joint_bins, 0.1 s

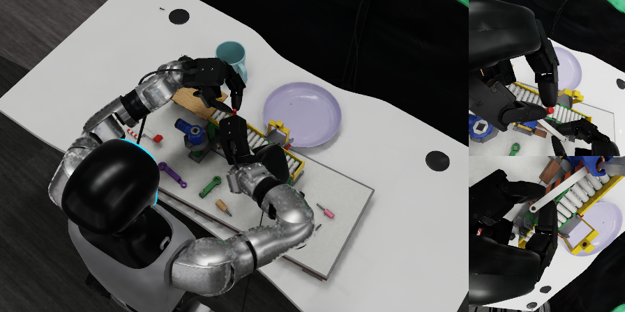R joints -71 -37 87 0 93 34 -78, 344 -21 139, 24 62 -75, 93 -37 -1, 7, tips -8 78 128, -6 95 126, -48 45 62. L joints -52 31 -26 14 -1 41 -32, 369 48 230, -28 -67 -69, -95 31 8, 5, tips 6 -84 127, 9 -91 126, -40 -46 63. Camera -286 -384 1383, 42 27 -86, 55 -84 0

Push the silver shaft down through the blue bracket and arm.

128 128 128 128 128 128 128 0 128 128 128 128 128 128 128 128 128 129 127 128 129 128 126 129 0 128 128 128 128 128 128 128 128 128
